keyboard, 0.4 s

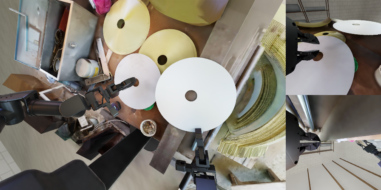R 15 604 -222, -16 0 99, 0 -100 0, 3. L -333 634 4, 60 69 41, -57 73 -38, 26. Camera 707, -39 91 -11, 92 40 0

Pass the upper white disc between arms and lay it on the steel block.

R> x3 L> a2 f2
